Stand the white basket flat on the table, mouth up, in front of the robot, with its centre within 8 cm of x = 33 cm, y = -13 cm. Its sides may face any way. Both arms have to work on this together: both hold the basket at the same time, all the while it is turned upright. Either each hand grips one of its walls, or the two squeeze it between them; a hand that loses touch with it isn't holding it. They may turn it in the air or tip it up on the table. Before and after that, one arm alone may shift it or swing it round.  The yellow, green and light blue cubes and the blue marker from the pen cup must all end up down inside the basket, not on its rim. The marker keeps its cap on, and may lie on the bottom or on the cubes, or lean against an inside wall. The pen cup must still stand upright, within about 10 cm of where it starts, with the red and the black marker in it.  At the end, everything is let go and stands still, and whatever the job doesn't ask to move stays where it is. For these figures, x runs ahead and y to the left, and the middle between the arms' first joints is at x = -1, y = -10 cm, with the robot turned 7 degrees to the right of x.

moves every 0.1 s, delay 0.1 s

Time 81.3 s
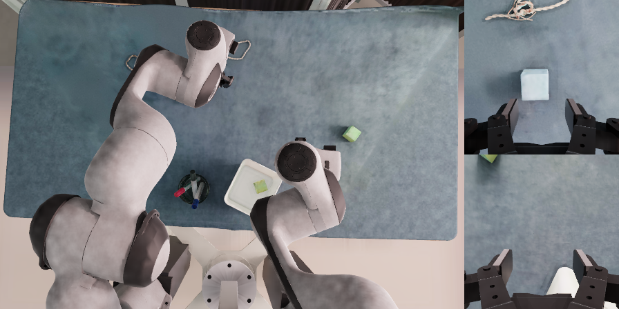C586 R547749261519598502495503400057e554623162 L486773325499600500590500456050e449653227

R525511517501509503500 L500522508
R525511517501509503500 L500522504
R526512517500509503500 L501520501
R526511517500509503500 L501518501
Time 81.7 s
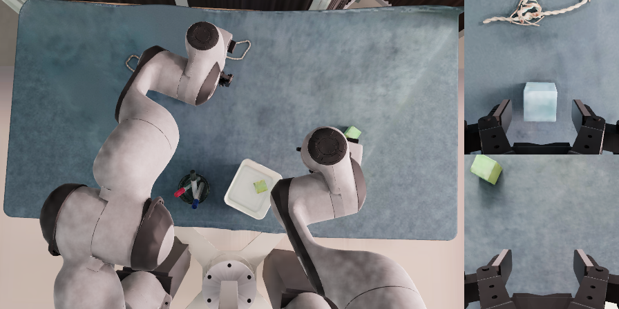C586 R558753267515599501481504402058e557624170 L485782327500600500591500459057e450658232

R525511517501510503500 L500512501
R525511517501509503500 L500508501
R526512516501509503500 L500503501500500500460
R526511517500509503500 L501502501500500500460
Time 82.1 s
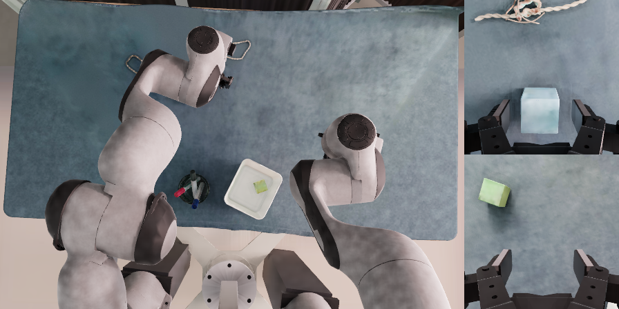C586 R569758274511599500467503406058e560627178 L485786328500600500591500459056e451661233

R526511518501509503500 L501501501500500500460
R525511518501509504500 L501501501500500500460
R525512517501509504500 L500501500500500500463
R526513516500509503500 L500501500500500500467
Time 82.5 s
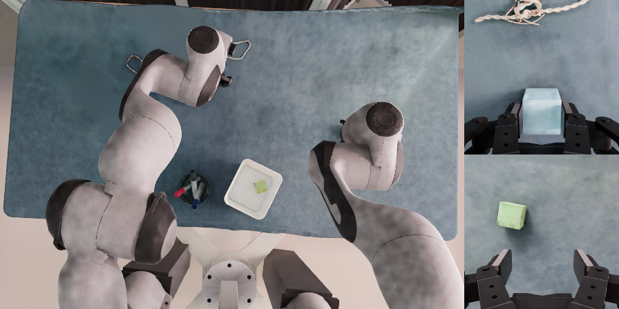C586 R580762280506600500454503411058e563630186 L486786328500600500591500459032e451661233

R524514516500508503500 L501486496500502501467
R521515515500508503500 L503472492500504501467
R515510510500505502500 L502471492500503501490
R508509506500503501500 L503476485499505501490
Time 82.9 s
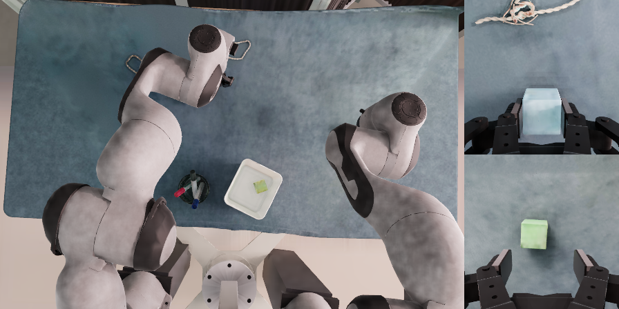C586 R590767286502600500443501418058e567635194 L487780326500600500590500456032e451657230

R502510504501504501500 L505483478499508500490
R504514504501505501500 L508476472499509501490
R504510503 L503479483500505501490
R502503502 L503484482499505501490
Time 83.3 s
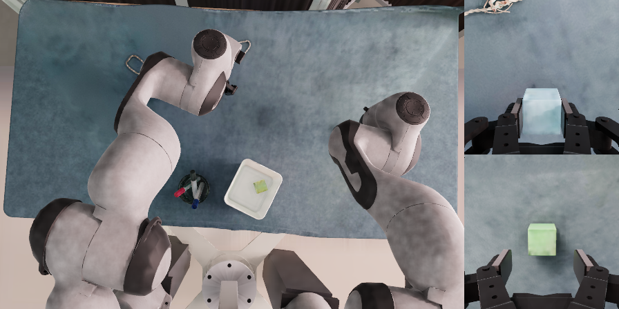C586 R592772287500600500438500421058e569637197 L489771318499600499585501447032e450649224

R499498502 L506487478499508501490
L509478469499509501490
L504482480500505501490
L502487482500505501490
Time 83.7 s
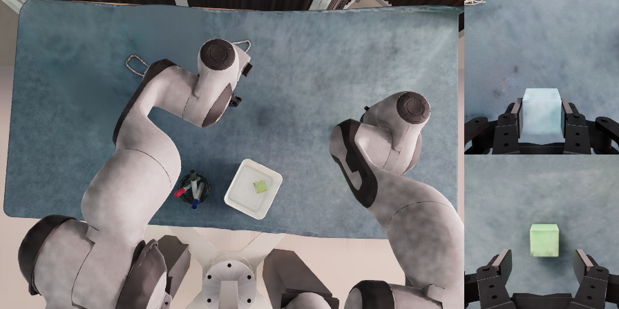C586 R592772288500600500438501421058e569637197 L492764310497600498579501439032e450642217

L505489479499507501490
L509480471500509501490
L509477470500509501490
L505481472499508501490
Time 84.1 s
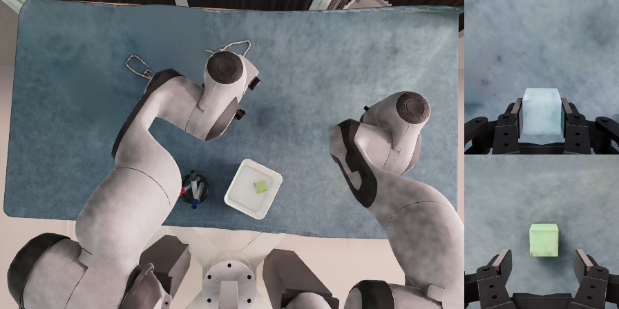C586 R592772288500600500438500421058e569638197 L495757301496600498572501431032e449637210

L506484472499508501490
L508482471499508501490
L508481470499508501490
L508483471499508501490
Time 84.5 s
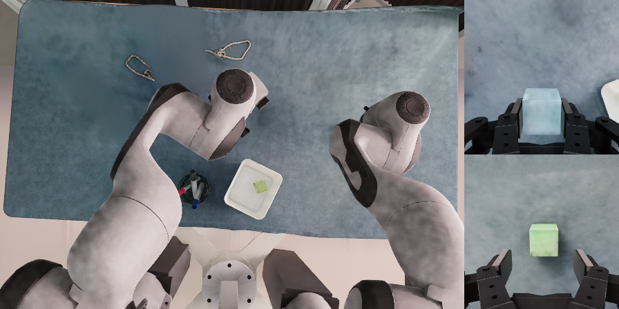C586 R592772288500600500438500421058e569638197 L498750289494600497563501423032e448631200

L507483472499508501490
L508484470499509501490
L508485469499509501490
L508487469499508501490
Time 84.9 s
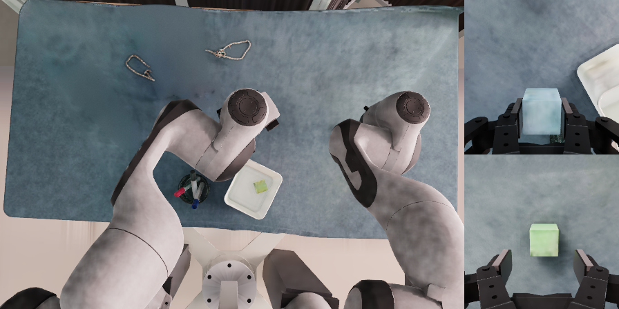C586 R592772288500600500438500421058e569638197 L502743278493600497553501415032e447627191

L508489469499508501490
L508490469499508501490
L508491468499508501490
L508494467499508501490
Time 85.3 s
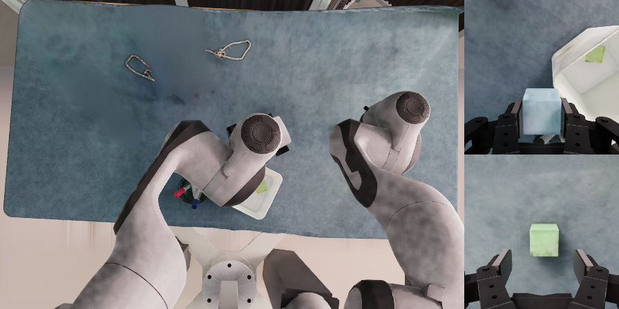C586 R592772288500600500438500421058e569638197 L506739265491600496542501409032e446625182

L508496469500508500490
L505499480500505500490
L504500484500504500490
L503501486500504501490
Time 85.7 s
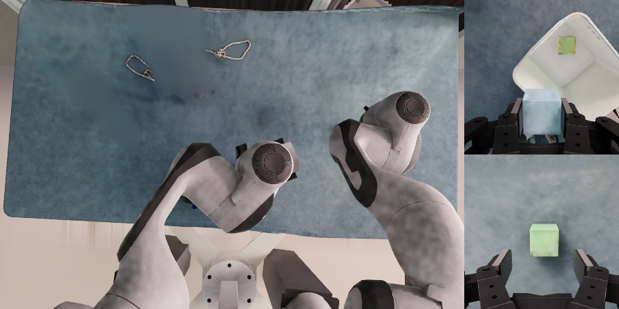C586 R592772288500600500438501421058e569638197 L509738255490599497533500406032e445623175

L505500482500504501490
L504499484500503501490
L501499493
L500500494500502500490
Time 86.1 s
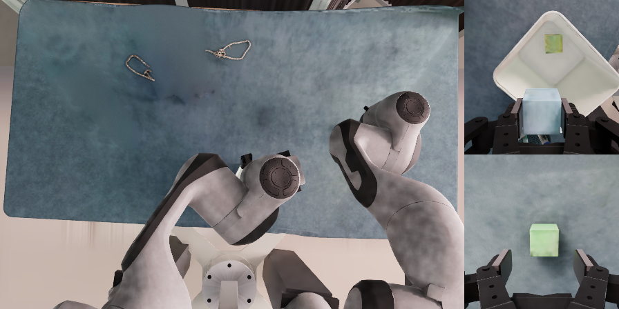C586 R592772288500600500438501421058e569638197 L511738249489599497529500404032e444623172

L500500494
L501500491500502500490
L502500492
L502500493500502500490
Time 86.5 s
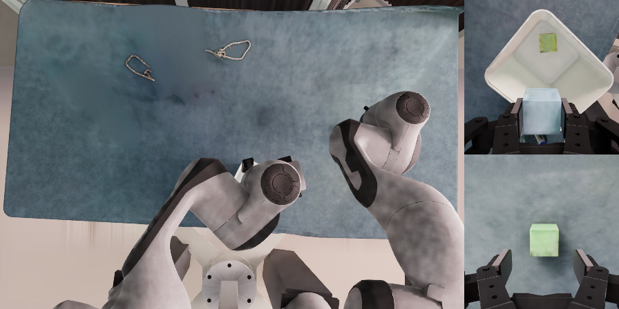C586 R592772288500600500438500421058e569638197 L512738246489599497526500404032e444623171

L501500492
L500500494500501500490
L500500497
hold
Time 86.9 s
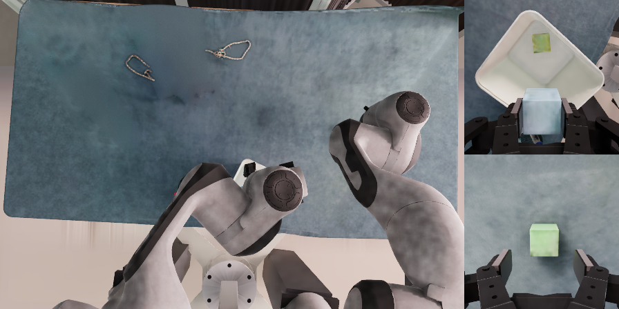C586 R592772288500600500438501421058e569638197 L513738244489599497525500403032e444623170

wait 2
L500514502500501501490
L500527503
L501538503
L501536503
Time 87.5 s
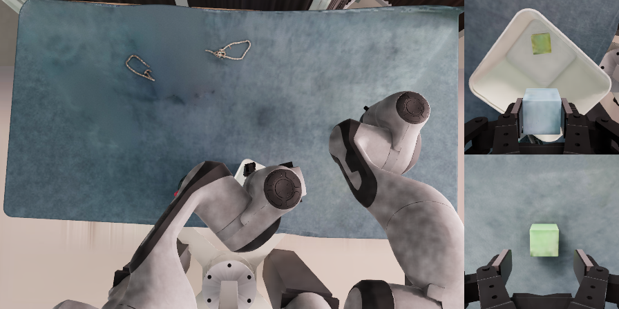C586 R592772288500600500438501421058e569638197 L513745244488599496524499403032e446623174

L500532501
L500532501
L500534501
L500534501
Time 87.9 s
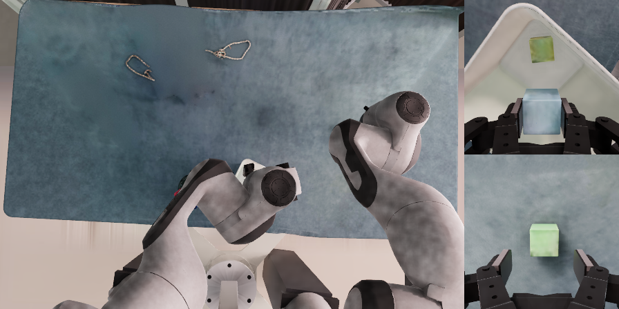C586 R592772288500600500438501421058e569638197 L513759244488599496524499403032e450626183

L500534501
L500533501
R500515499 L500532502
R500530499 L501531501
